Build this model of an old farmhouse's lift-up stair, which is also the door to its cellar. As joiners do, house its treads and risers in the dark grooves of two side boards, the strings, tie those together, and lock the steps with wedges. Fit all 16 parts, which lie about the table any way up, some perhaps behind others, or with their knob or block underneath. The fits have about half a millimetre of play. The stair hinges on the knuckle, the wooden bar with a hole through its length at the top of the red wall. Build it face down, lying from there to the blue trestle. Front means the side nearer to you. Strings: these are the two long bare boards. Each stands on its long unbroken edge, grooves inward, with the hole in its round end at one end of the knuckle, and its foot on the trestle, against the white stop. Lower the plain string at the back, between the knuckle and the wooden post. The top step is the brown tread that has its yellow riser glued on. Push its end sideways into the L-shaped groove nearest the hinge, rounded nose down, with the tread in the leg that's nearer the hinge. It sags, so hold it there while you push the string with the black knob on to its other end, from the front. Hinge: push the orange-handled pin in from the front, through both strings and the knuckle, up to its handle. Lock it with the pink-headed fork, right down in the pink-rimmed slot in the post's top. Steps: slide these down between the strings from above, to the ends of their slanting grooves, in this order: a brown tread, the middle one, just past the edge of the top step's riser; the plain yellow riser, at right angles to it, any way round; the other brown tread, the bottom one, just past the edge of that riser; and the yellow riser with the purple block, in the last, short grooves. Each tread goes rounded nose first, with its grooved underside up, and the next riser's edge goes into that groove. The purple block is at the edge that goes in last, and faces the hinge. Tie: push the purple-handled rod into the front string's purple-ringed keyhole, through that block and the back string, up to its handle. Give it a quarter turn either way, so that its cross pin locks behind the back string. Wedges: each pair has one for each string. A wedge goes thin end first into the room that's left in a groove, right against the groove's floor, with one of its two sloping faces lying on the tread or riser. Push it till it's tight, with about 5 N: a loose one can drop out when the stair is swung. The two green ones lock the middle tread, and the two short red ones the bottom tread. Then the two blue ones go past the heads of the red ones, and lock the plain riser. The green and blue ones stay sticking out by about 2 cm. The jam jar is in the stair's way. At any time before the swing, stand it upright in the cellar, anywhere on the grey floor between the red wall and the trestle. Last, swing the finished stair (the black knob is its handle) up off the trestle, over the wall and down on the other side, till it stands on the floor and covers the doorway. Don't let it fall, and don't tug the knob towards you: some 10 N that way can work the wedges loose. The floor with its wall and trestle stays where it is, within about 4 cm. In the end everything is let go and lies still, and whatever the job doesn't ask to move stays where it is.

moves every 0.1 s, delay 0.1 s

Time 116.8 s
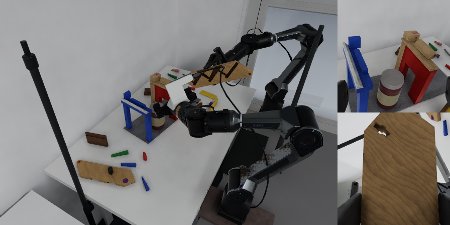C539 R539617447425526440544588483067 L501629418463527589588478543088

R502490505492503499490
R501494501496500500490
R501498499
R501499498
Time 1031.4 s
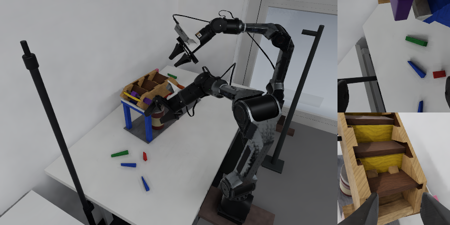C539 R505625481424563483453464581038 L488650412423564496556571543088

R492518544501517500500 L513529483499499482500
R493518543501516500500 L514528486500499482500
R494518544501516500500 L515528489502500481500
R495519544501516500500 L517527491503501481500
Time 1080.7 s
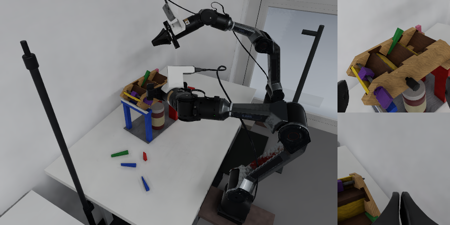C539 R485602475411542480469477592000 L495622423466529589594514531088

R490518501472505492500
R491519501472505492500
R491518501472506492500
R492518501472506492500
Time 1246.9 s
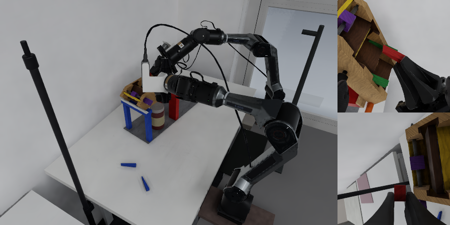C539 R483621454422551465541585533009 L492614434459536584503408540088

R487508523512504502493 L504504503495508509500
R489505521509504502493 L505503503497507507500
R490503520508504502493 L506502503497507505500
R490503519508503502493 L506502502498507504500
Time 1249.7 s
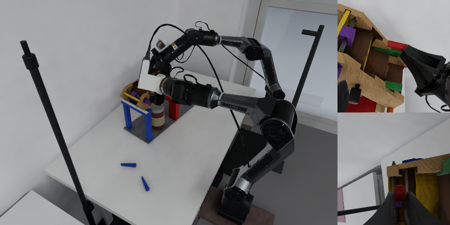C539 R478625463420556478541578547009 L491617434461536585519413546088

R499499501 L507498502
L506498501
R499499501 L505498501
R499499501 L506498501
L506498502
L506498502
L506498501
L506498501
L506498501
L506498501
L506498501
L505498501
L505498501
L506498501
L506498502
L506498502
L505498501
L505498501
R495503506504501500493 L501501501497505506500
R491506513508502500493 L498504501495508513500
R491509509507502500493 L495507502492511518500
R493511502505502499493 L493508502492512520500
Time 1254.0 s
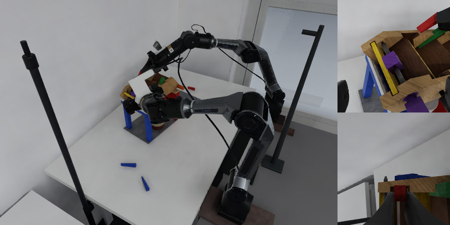C539 R474628467419557484542574552009 L475635430465538586584471547088

L512492505503505499500
L512492505503505499500
L512492505503505499500
L512492505503505499500
L512492505503505499500
L511493505503505499500
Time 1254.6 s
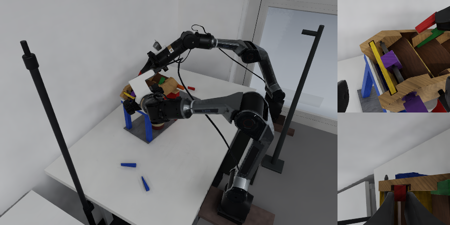C539 R474628466419557484542574552009 L476635430466538586584471545088

L508493503503503499500
L504494502
L503494501
L502494501
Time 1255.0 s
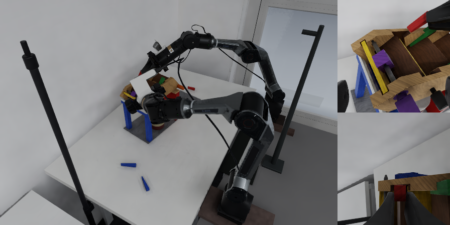C539 R474629466419557484542574552009 L478635431470537588585469542088

L502494501
L502494501
L502494501
L502494501
L502495501
L501496500
L501497500
hold
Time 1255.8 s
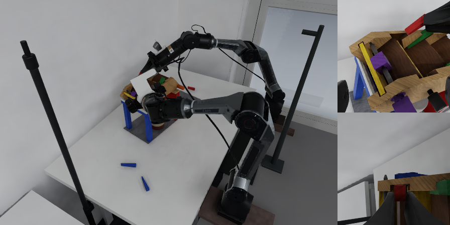C539 R474629466419557484542574552009 L478634431470536588585469542088

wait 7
R499500499499499500493
R499501498
R498502497499498499493
R497503495499497499493
R497503496
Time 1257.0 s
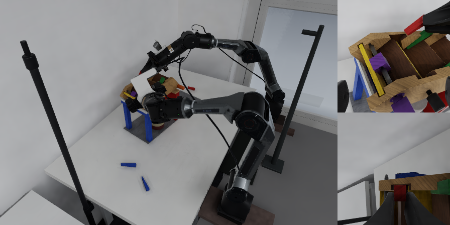C539 R474628466419557483541574553009 L478634431470535588585469542088

R498506497
R498507499
R498507499
R498507499
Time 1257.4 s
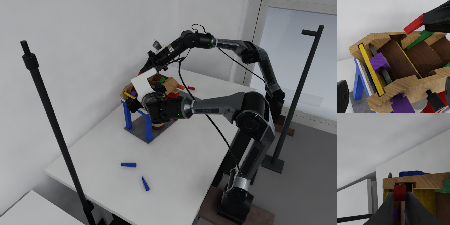C539 R474627465419556482540575553009 L478634431470535588585469542088

R498507499
R498507499
R498507499
R498507499
R498507499
R498505500
R499503500
hold
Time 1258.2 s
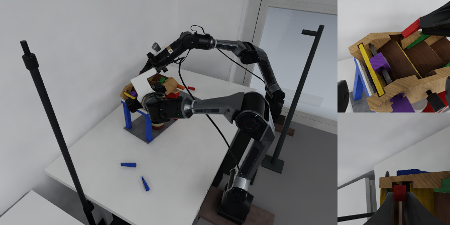C539 R473629464420557482541574553009 L478634431470535588585469542088

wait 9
R499500500
R498502500500502501493
R498502499
R498501499
R499500498
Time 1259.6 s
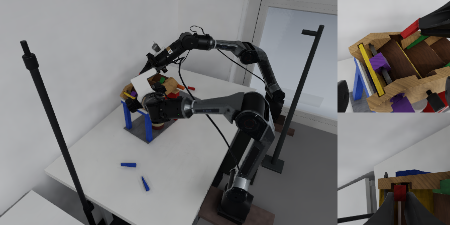C539 R473630465420557482542575552009 L478634431470535588585469542088

R499500498
R499499498
R499500498
R499500498
R499500498
R499500498
R499500498
R499500497
R500500498
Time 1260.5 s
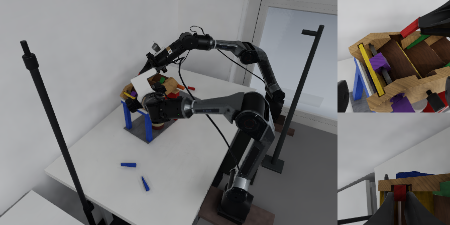C539 R473630465420557483542575552009 L478634431470535588585469542088

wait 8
R499501498
R498502497
R497503496
R497504496501499499493
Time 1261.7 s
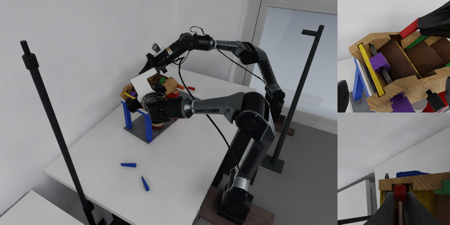C539 R473630464420557483542575552009 L478634431470535588585469542088

R496504496
R497503496
R497504497
R496505498
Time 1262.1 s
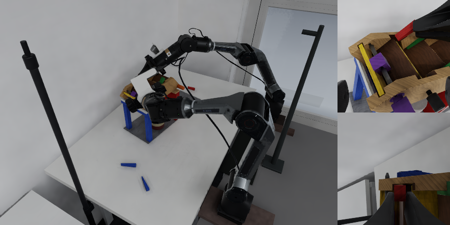C539 R471631463420557483541574552009 L478634431470535588585469542088

R495505498
R495506498
R496505499
R496504499
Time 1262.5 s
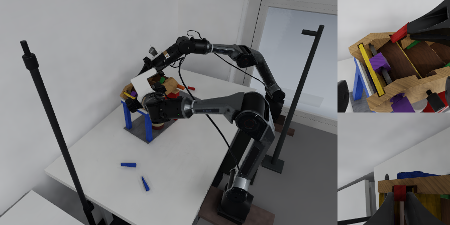C539 R469633462420557483541574553009 L478634431470535588585469542088

R497504498
R497504498
R497504498
R497504498
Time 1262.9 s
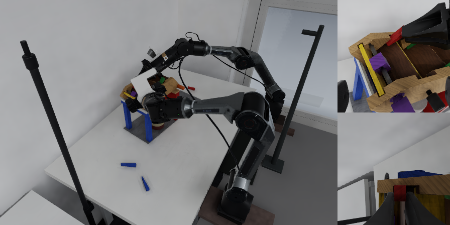C539 R468634461420557482541574553009 L478634431470535588585469542088

R499503499
hold
hold
hold
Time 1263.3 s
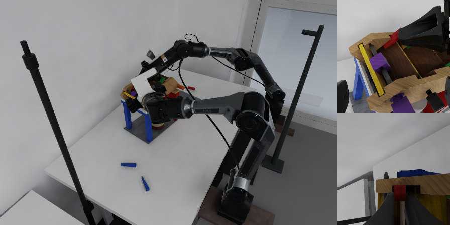C539 R468636460420558482542574553009 L478634431470535588585469542088

hold
hold
hold
hold
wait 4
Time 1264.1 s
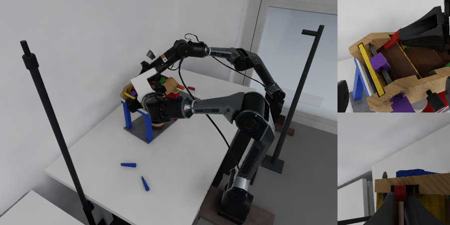C539 R468636460420558482542574553009 L478634431470535588585469542088

hold
R498501499
R497502498
R497504497
R496505496
R497505497
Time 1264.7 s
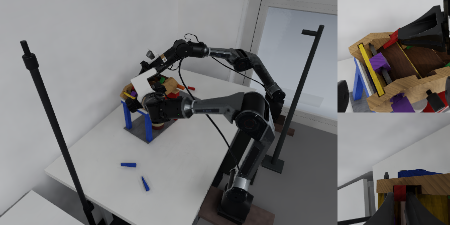C539 R467636459420558482542574553009 L478634431470535588585469542088

R497504498
R498502498
R498501499
R499501499
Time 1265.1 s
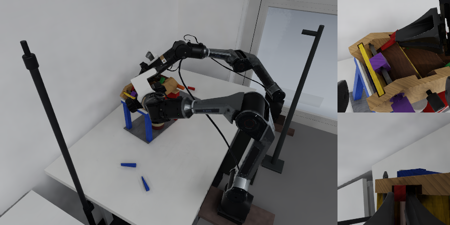C539 R467637459421558482542574553009 L478634431470535588585469542088

hold
hold
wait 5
R499501500499500501514
R499501500499500501507
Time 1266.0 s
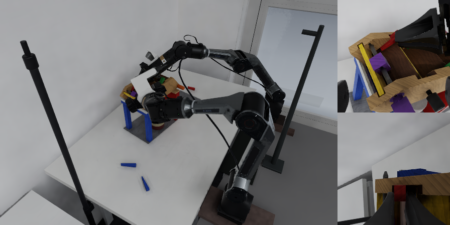C539 R467637459420558483542574553011 L478634431470535588585469542088

hold
hold
hold
hold
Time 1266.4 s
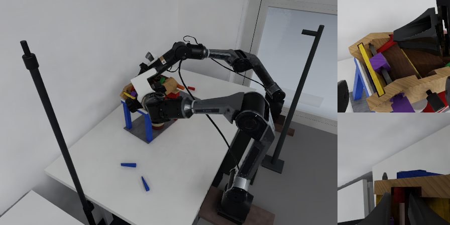C539 R466637459420557483542574553015 L478634431470535588585469542088

hold
R504497500
R507495501
R509493502
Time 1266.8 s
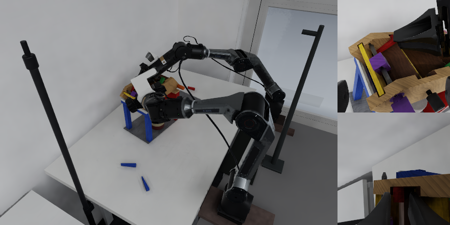C539 R467637459420557483542574553015 L478634431470535588585469542088

R510491502
R515485503
R520480505
R516483504
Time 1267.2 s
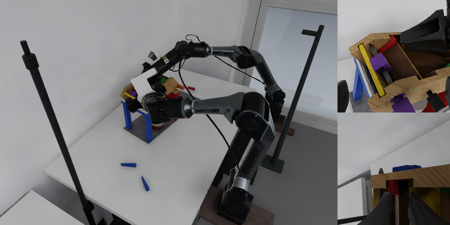C539 R470636460420558483542574553015 L478634431470535588585469542088

R510487500
R503494500
hold
hold
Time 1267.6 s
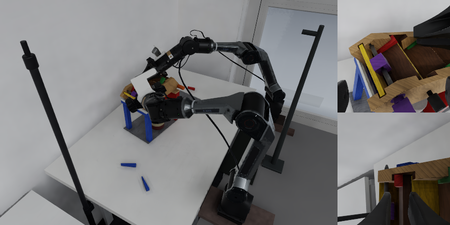C539 R473632460420557483541574553015 L478634431470535588585469542088

hold
R501498500
R501498500
R501498500
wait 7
R500499500504497500486
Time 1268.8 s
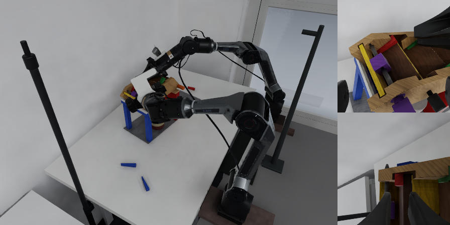C539 R473632460420557482541574553015 L478634431470535588585469542088

R499498500508495502486
R499497500513492504500
R498497501515491505500
R498495501517490505500
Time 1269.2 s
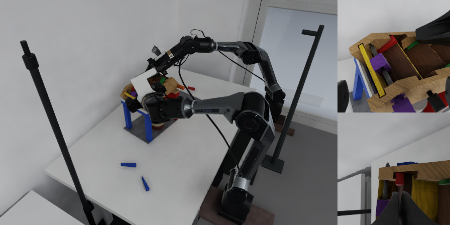C539 R474632460420557482536570561000 L478634431470535588585469542088

R497494501517489506500
R497493501518489507500
R497492501518489507500
R496492501518489508500
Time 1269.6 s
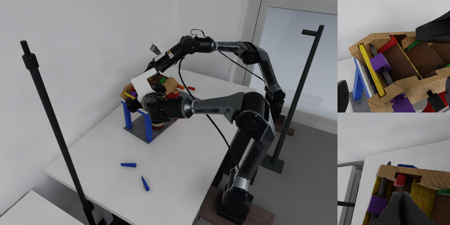C539 R474631460420557482524558578000 L478634431470535588585469542088

R496492501518489508500
R496491501518489508500
R496492501518490507500
R496494502518490507500
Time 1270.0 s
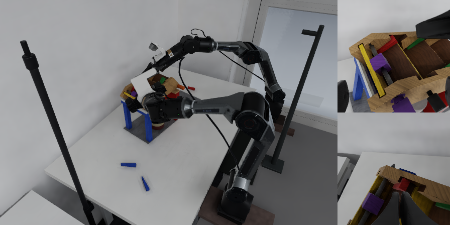C539 R473630460419555482509542590000 L478634431470535588585469542088

R496494502518490507500
R494497502517490507500
R493501502516492506500
R494502502511495505500
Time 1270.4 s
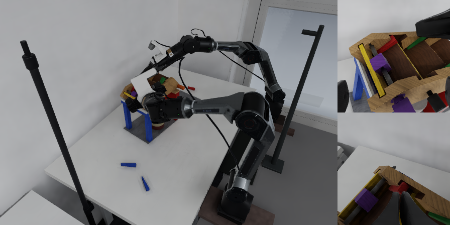C539 R473629460417554482493522597000 L478634431470535588585469542088

R494506502507497503500
R494509502506497502500
R493510502507497502500
R493511502506498501500
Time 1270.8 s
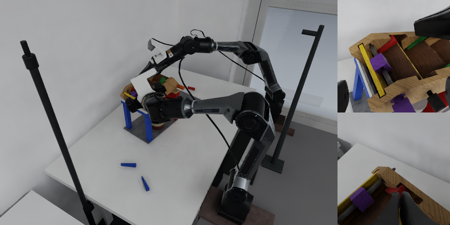C539 R472630460417553483488513598000 L478634431470535588585469542088

R494510502503499501500
R495509502
R495508502
R496506502
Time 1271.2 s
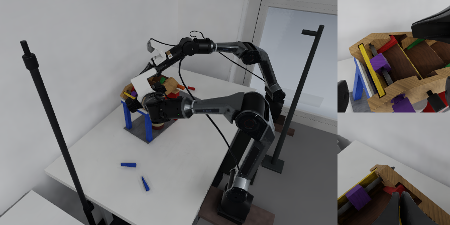C539 R472631460417553483486510598000 L478634431470535588585469542088

R496505502
R496505502
R496504502
R496504502
R496504502
R496504502
R496504502
R496504501
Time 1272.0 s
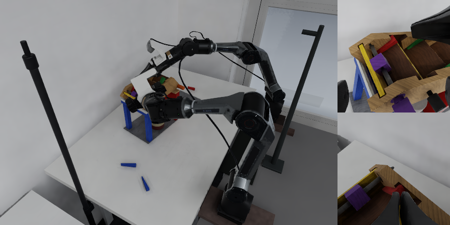C539 R471632460417552483486510599000 L478634431470535588585469542088

R497504501
R499503500
hold
hold
